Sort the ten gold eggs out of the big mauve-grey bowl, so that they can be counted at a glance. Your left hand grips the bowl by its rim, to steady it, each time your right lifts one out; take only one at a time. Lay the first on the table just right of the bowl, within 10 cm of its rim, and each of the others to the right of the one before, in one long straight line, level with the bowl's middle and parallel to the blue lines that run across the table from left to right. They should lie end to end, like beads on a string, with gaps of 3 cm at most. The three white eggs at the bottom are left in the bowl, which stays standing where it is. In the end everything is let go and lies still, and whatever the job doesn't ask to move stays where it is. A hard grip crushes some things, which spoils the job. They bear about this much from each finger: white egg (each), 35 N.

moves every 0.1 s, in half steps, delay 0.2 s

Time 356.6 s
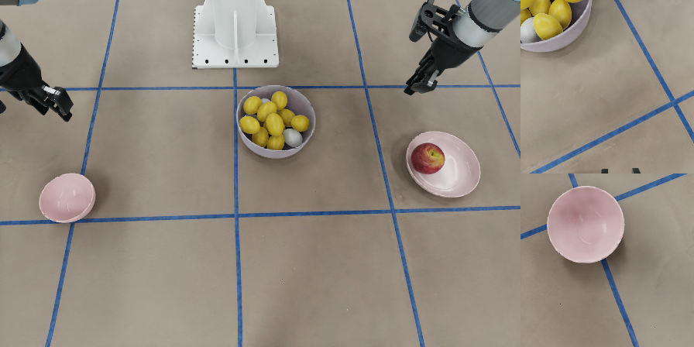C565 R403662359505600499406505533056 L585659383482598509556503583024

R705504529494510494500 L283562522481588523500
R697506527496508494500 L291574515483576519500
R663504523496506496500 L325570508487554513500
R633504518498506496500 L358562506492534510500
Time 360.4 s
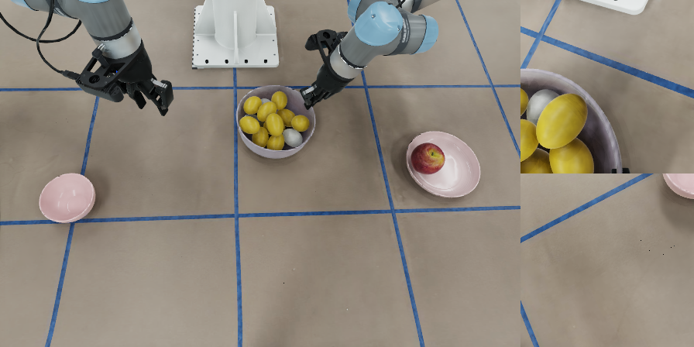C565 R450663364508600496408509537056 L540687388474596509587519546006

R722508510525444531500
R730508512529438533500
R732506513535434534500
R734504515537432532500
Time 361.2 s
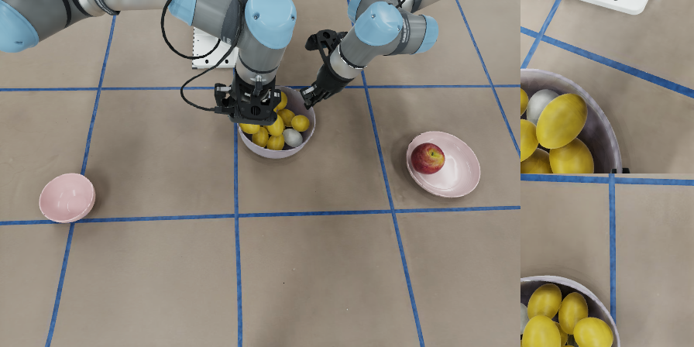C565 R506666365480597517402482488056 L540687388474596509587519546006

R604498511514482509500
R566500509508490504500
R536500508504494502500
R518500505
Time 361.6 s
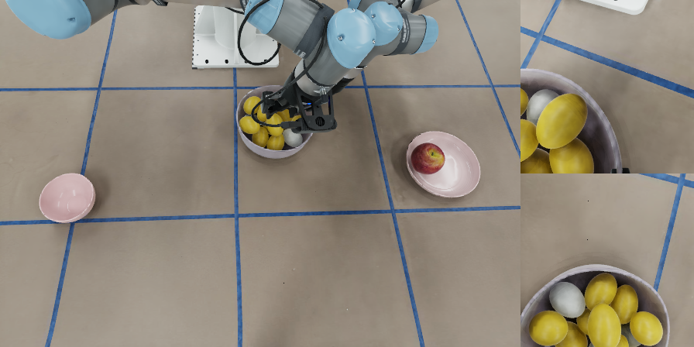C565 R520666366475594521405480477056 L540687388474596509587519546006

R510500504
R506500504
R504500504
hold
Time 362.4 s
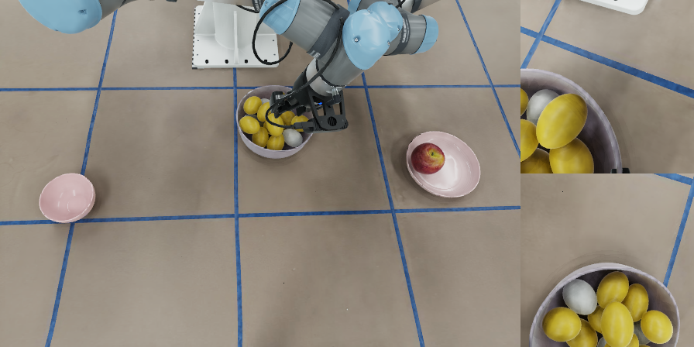C565 R522666367474594522405480476056 L540687388474596509587519546006

R492524506
R483548511504500500500
R475582519
R467606525506500502500
R467606525
R469594523
R475580519
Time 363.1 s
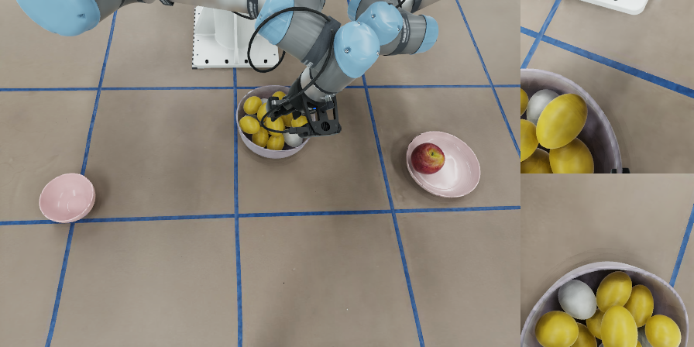C565 R519675369474594523405480475056 L540687388474596509587519546006

R477566517
R483548511
R488534507
R492520504500502500460
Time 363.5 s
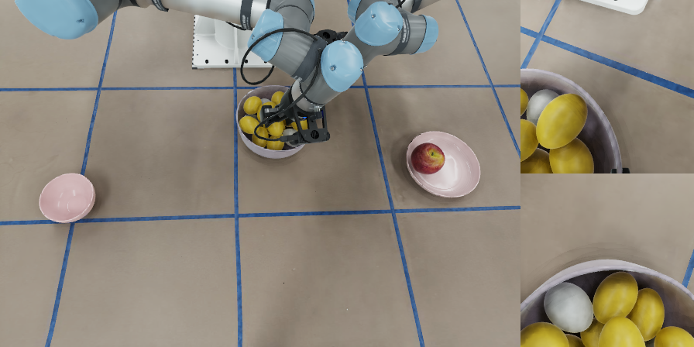C565 R517684371474593524405480475056 L540687388474596509587519546006

R494510502500502500460
R496506500500502500460
R496504500
R498502500500500500460
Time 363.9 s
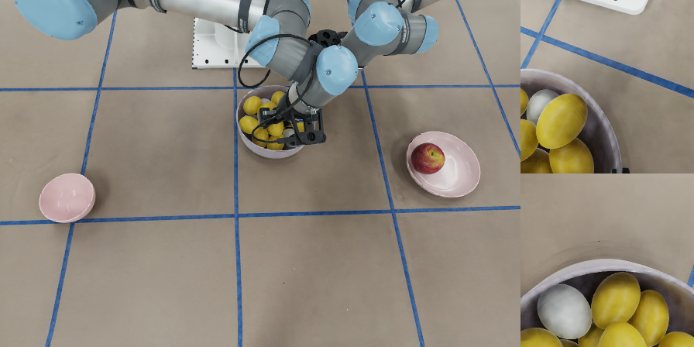C565 R516686371474593524405480475044 L540687388474596509587519546006

R498502500500500500460
R498502500500500500460
hold
R502482494
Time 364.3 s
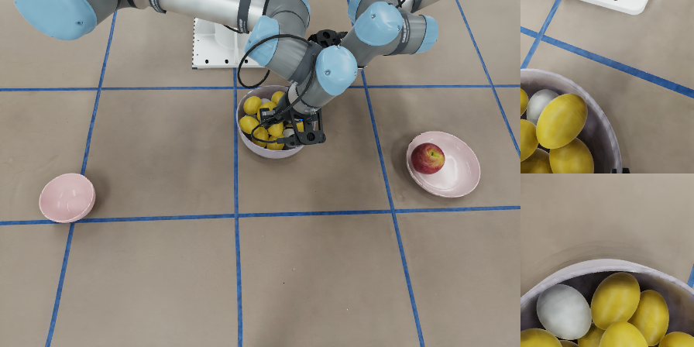C565 R516686372474594524405480475044 L540687388474596509587519546006

R509460488
R483432487496510502490
R457406484492522502490
R420418492478558503490
R386444503466594506490
R373470510458624506490
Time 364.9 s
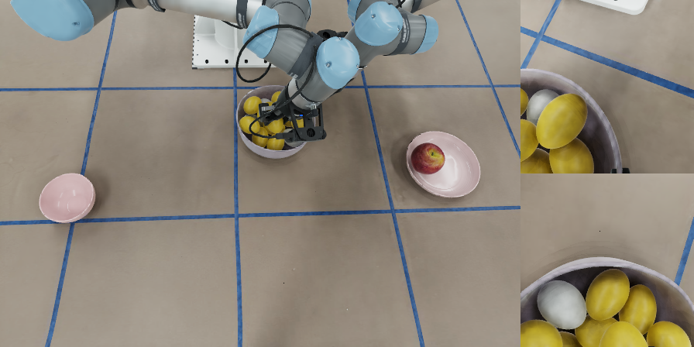C565 R514678370475594523404479481044 L540687388474596509587519546006

R369486514454642506490
R371496514456654502490
R375500514456658498490
R379512517460662494490
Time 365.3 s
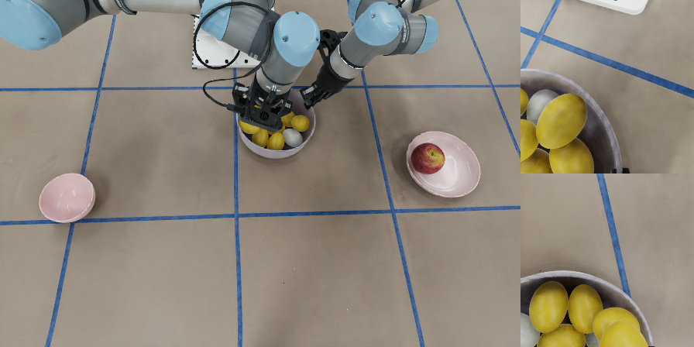C565 R499675372483597517409478535044 L540687388474596509587519546006

R381522519464664492490
R395556517468666489490
R407584516473668485490
R433606511481636485490
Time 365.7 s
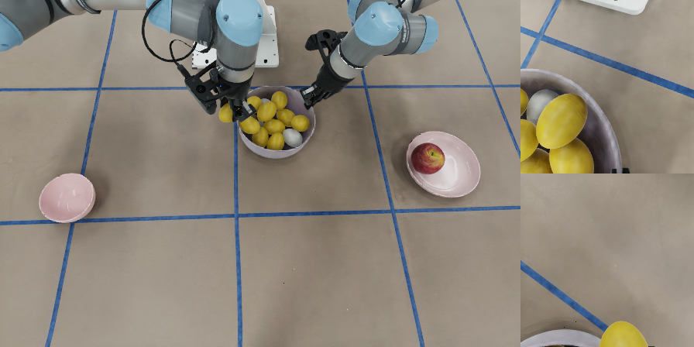C565 R485677373493599509449489585044 L540687388474596509587519546006

R456620508487604487490
R474608505492568490490
R486592501496538494490
R492562500498520498490
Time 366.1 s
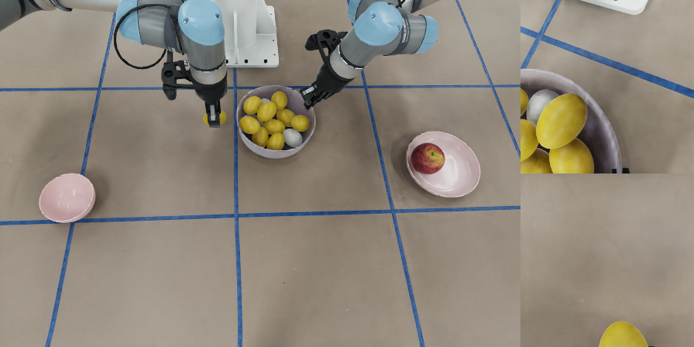C565 R477689375502600502499498600044 L540687388474596509587519546006

R496538500498508500490
R498522500
R500512500
R500506500
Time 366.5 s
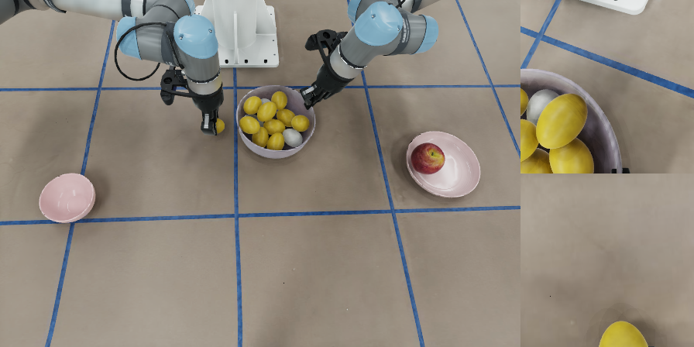C565 R476696375503600501507499600044 L540687388474596509587519546006

hold
hold
hold
hold
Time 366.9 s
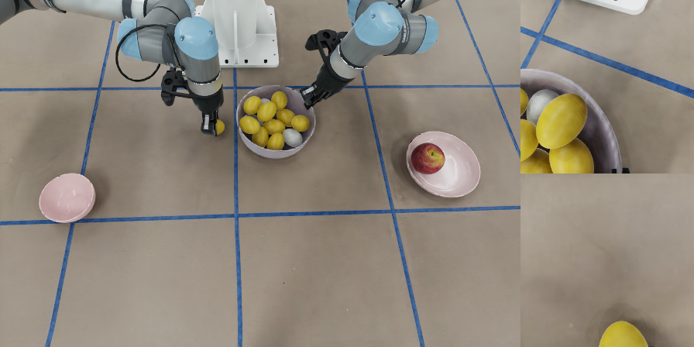C565 R476697375503600500507500600044 L540687388474596509587519546006

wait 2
R502498500500500498526
R502500500500500498526
R502498500500500498526
R500498500500500500526
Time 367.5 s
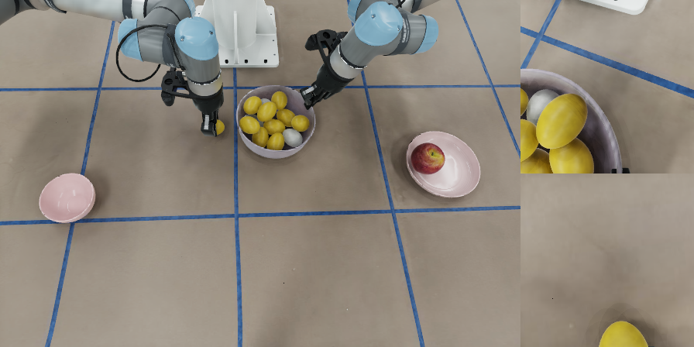C565 R477697375503600500507500600044 L540687388474596509587519546006

R498476500500500500524
R498456500500500500506
R522418503502500498500
R548388504506498496500
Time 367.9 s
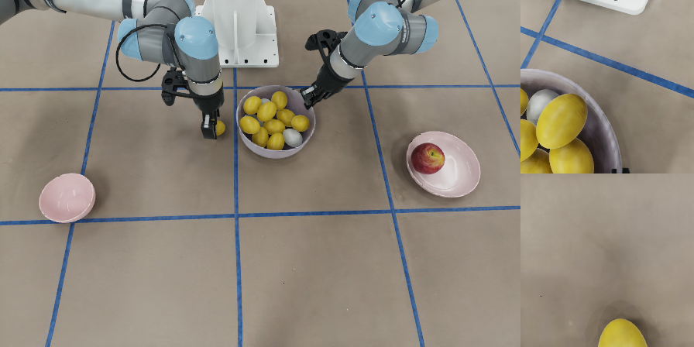C565 R477695375503600500507499600070 L540687388474596509587519546006

R594376512510496490500
R631372518515494485500
R653382523515492483500
R667392524515492481500
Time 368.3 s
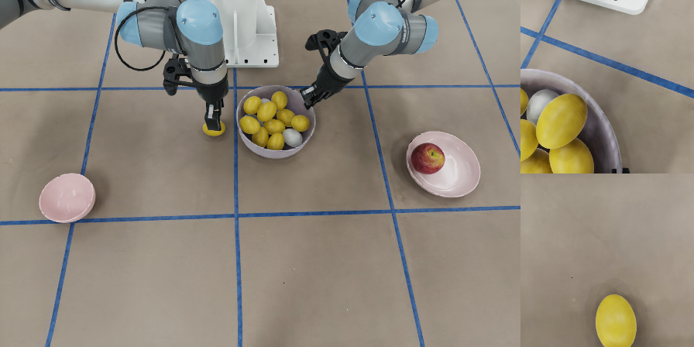C565 R486681377507600504505495600070 L540687388474596509587519546006

R645416521513492487500
R621432516508494490500
R582456510506496494500
R550472506
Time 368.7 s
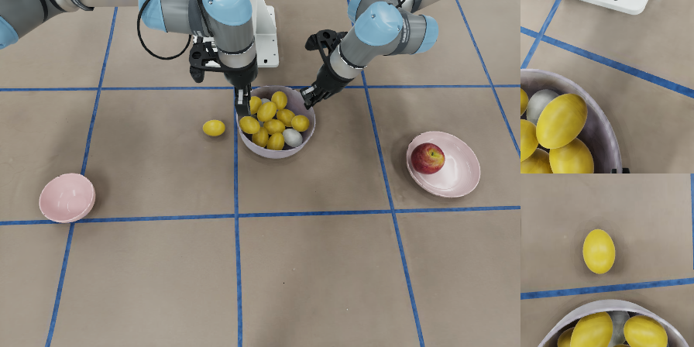C565 R503671379513599510502490599070 L540687388474596509587519546006

R528486503
R514492501
R506496500
hold
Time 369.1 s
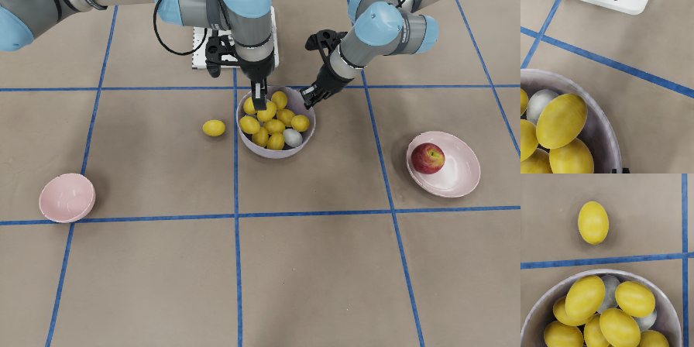C565 R509668380514598511501488599070 L540687388474596509587519546006

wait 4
R504526502498500502500
R510552506498500504500
R516584511498500506500
R519610517500500506500
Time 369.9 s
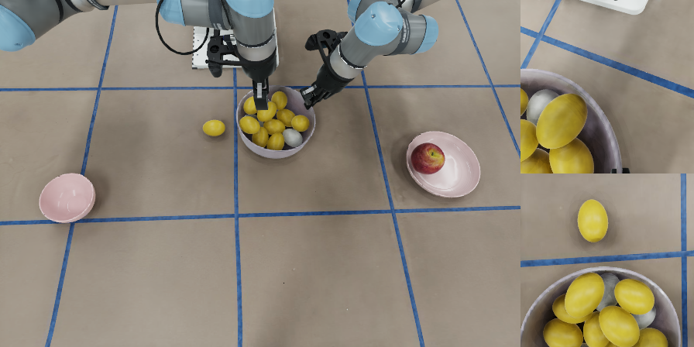C565 R509670380513599511501489599070 L540687388474596509587519546006

R517606517
R515596515
R511580513
R509566512
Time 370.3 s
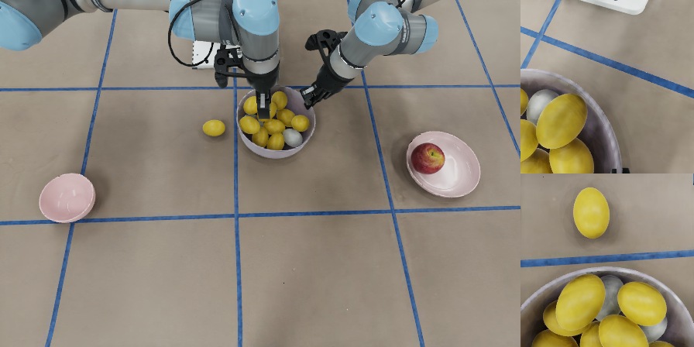C565 R511681381511599511501489599070 L540687388474596509587519546006

R508546510
R506532508
R504518506500500500460
R502508504500500500460
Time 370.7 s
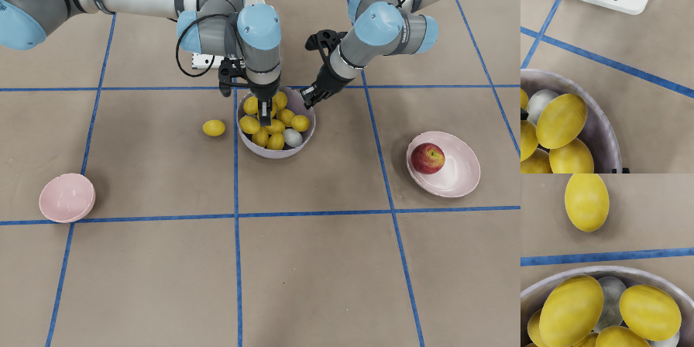C565 R512688382511599511501489599070 L540687388474596509587519546006

R500502504500500500460
R500500502
R500500502500500500460
R502500504500500500460
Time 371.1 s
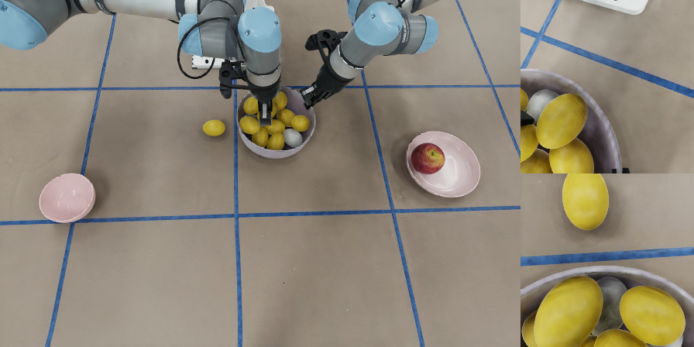C565 R512689382511599511501489599053 L540687388474596509587519546006

R502500504500500500460
R502500504500500500460
hold
R498480500
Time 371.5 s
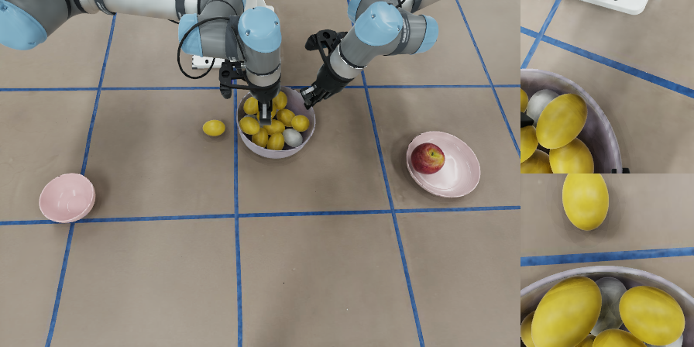C565 R512689382510599511501489599053 L540687388474596509587519546006

R496460498
R472422489500502500490
R449394482500506502490
R395404473498524506490
R345426471497542512490
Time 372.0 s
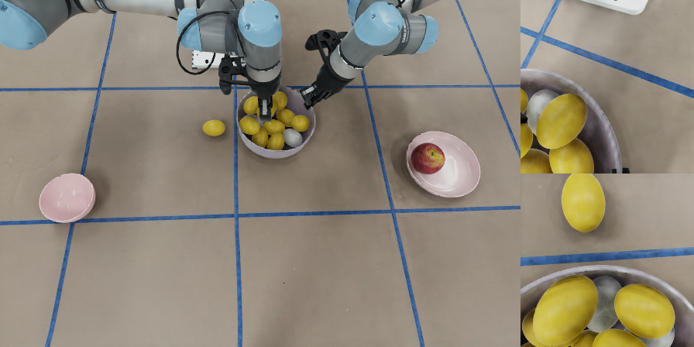C565 R511683382511599511502489599053 L540687388474596509587519546006

R307458469495564516490
R283480470493578520490
R273500470491588522490
R269514470491592522490
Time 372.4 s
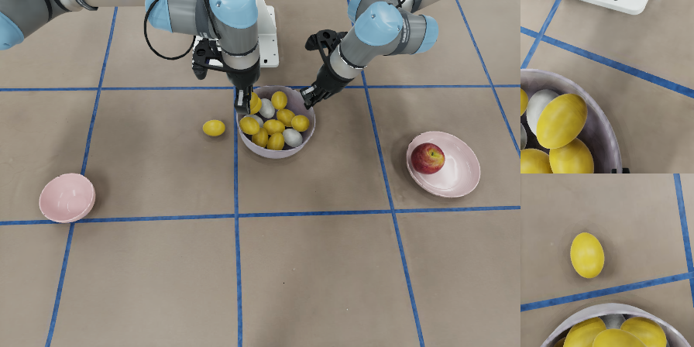C565 R489675379507600507525491596053 L540687388474596509587519546006

R299560473489588520490
R331602476489584518490
R385622483491562512490
R428628489494542508490
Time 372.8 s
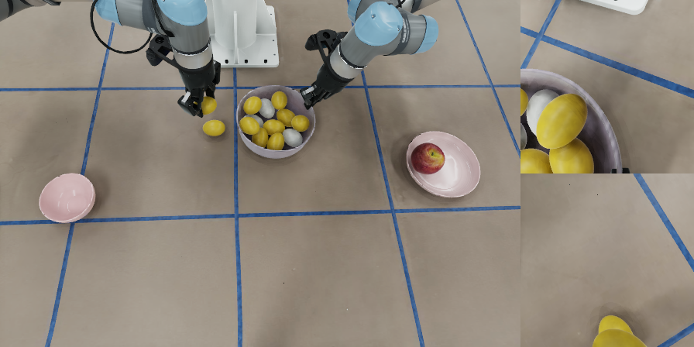C565 R467679376500600503556498583053 L540687388474596509587519546006

R460612496496524504490
R478590497498512502490
R488560499498506502490
R492538500
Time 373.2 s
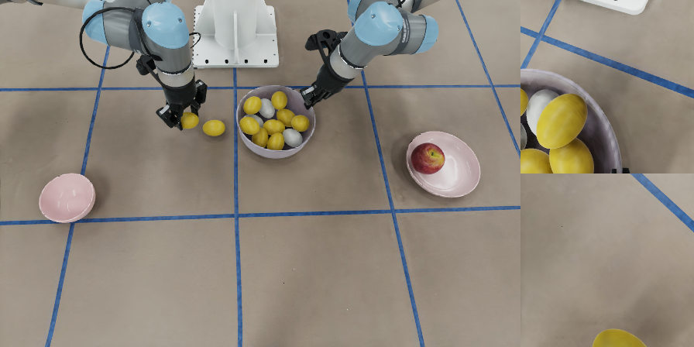C565 R459694375498600500569502572053 L540687388474596509587519546006

R494522500
R496512500
R496506500
R496504498
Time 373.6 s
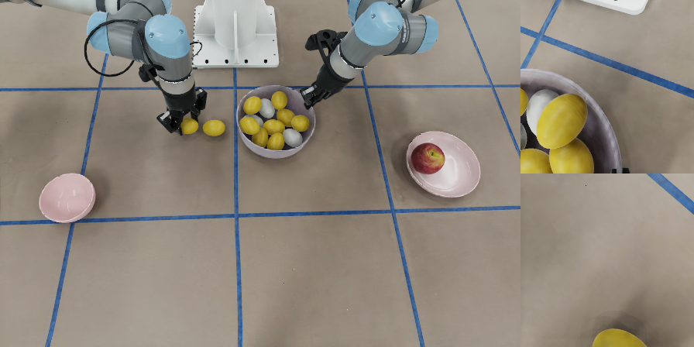C565 R458697375497600499570502571053 L540687388474596509587519546006

R496502498
R498502498
hold
hold
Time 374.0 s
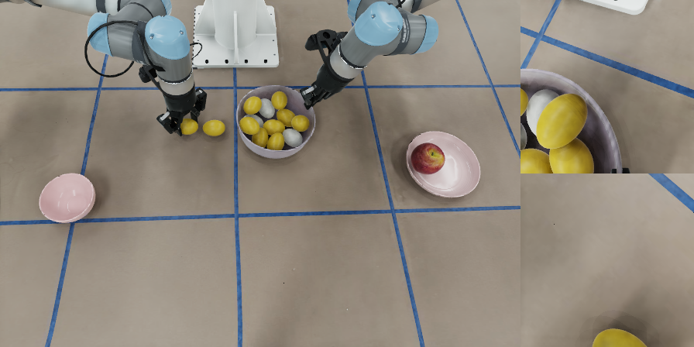C565 R458698375497600499570503571053 L540687388474596509587519546006

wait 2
R500498500500500500517
R500500500500500500517
R500498500500500500517
R500498500500500500517
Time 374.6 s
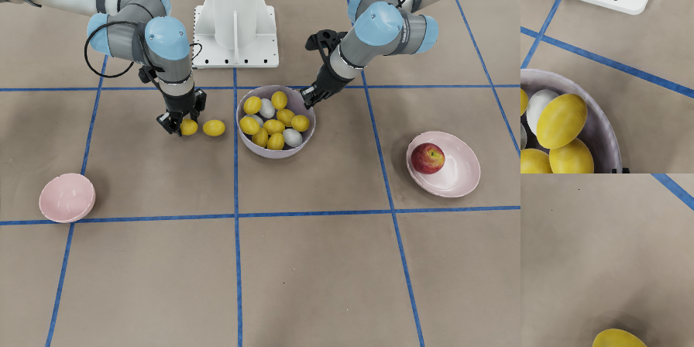C565 R458698375497600499570503571053 L540687388474596509587519546006

R502474500500500500516
R502450502
R532416509504470498500
R559390517506442496500
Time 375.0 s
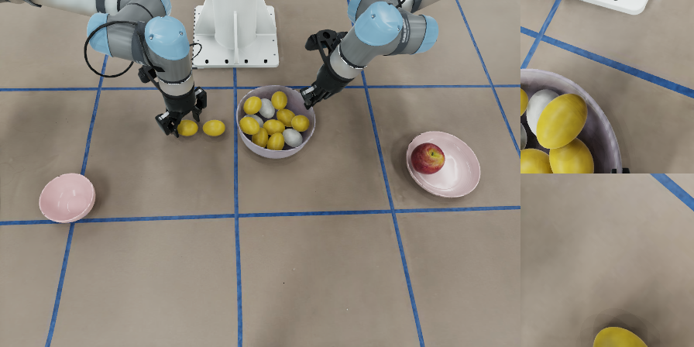C565 R458696375497600499570503571070 L540687388474596509587519546006

R591394524508404494500
R613406531508378494500
R625426534508358492490
R630442538508348490490
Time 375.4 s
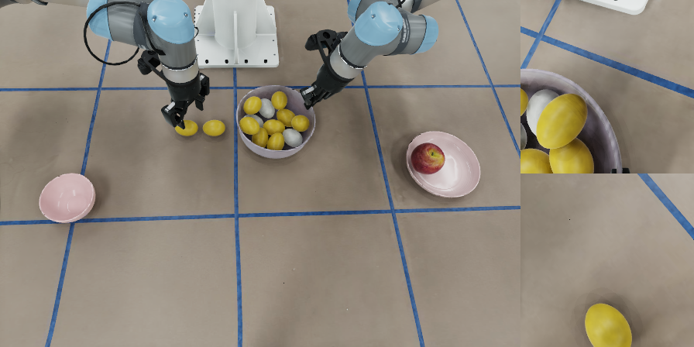C565 R465684376498600501548500588070 L540687388474596509587519546006

R630456540509342488490
R626462540507340488490
R626466538507340486500
R626468538505340484500
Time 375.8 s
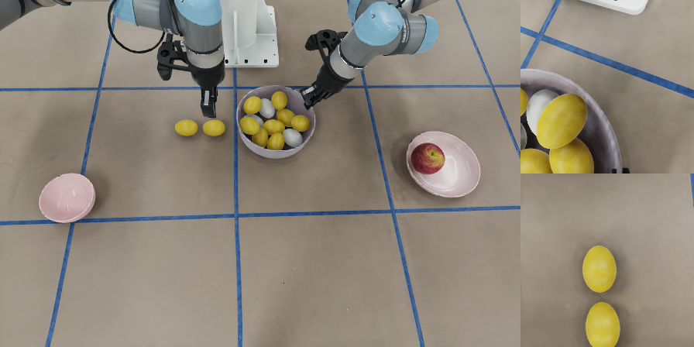C565 R480677380500600504486496599060 L540687388474596509587519546006

R628468538505340484500
R632466540503340482500
R640464542503342480500
R646462545501346480500
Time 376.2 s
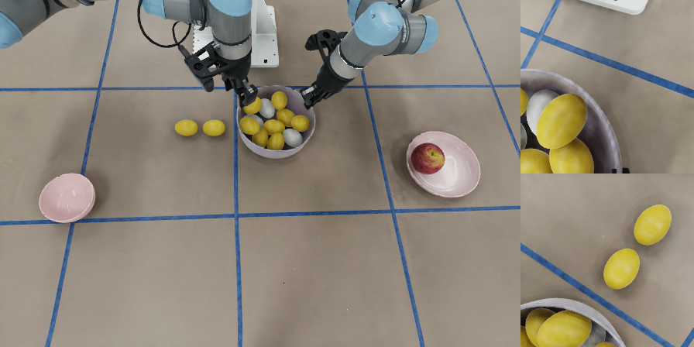C565 R496673385503600508427497569060 L540687388474596509587519546006

R634466540501376484500
R621470535501408486500
R585478526500442492500
R555486519500466496500
